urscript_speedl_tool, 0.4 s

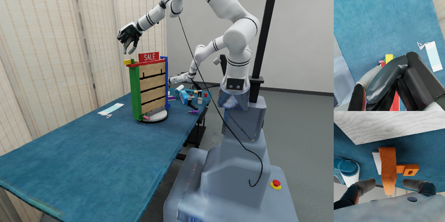R -21 421 1455, 9 71 70, -99 10 3, 47, tips -4 88 130, -14 128 152, -15 87 76, -34 79 72, -51 80 66. L -201 80 920, -17 96 -20, -72 2 69, 28, tips 2 92 123, 21 120 149, 21 87 84, 37 78 73, 54 80 67. Camera 486, 0 40 92, 100 1 0

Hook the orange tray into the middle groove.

speedl(in_tool([0.002, -0.001, 0.014, 0.00, 0.02, 0.00]), a=5) # right
rq_move(255) # right
set_thumb([0.004, 0.018, -0.025]) # right
set_index([-0.001, -0.031, -0.008]) # right
set_middle([0.000, 0.000, 0.000]) # right
set_ring([0.000, 0.000, 0.000]) # right
set_little([0.000, 0.000, 0.000]) # right
speedl(in_tool([0.000, 0.000, 0.000, 0.00, 0.00, 0.00]), a=5) # left
rq_move(171) # left
set_thumb([0.000, 0.000, 0.000]) # left
set_index([0.000, 0.000, 0.000]) # left
set_middle([0.000, 0.000, 0.000]) # left
set_ring([0.000, 0.000, 0.000]) # left
set_little([0.000, 0.000, 0.000]) # left
